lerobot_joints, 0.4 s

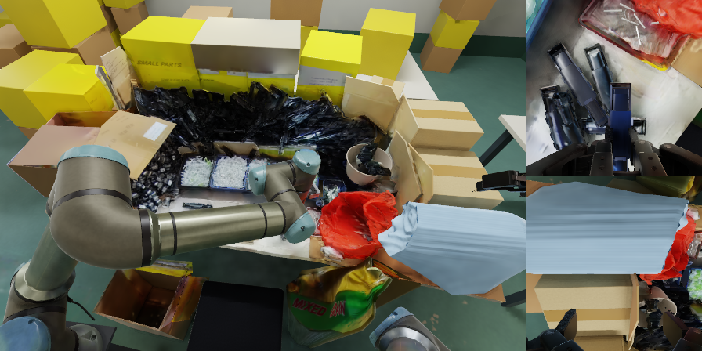R joints 44 -127 110 -95 -70 -40, 375 -533 429, 49 2 -87, 1 100 2, 88. L joints 28 -48 70 -105 -90 -180, 454 -89 67, -6 11 -99, -87 -49 0, 17. Camera 0 -55 864, 64 7 -77, 10 -99 0
{"right_j1.pos": 44.4, "right_j2.pos": -126.7, "right_j3.pos": 110.2, "right_j4.pos": -94.8, "right_j5.pos": -69.6, "right_j6.pos": -40.0, "right_grip.pos": 100, "left_j1.pos": 28.2, "left_j2.pos": -48.1, "left_j3.pos": 69.8, "left_j4.pos": -104.7, "left_j5.pos": -90.1, "left_j6.pos": -180.1, "left_grip.pos": 20}

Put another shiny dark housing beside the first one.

{"right_j1.pos": 44.4, "right_j2.pos": -126.7, "right_j3.pos": 110.2, "right_j4.pos": -94.8, "right_j5.pos": -69.6, "right_j6.pos": -40.0, "right_grip.pos": 100, "left_j1.pos": 29.3, "left_j2.pos": -49.4, "left_j3.pos": 71.8, "left_j4.pos": -105.9, "left_j5.pos": -90.1, "left_j6.pos": -177.5, "left_grip.pos": 0}
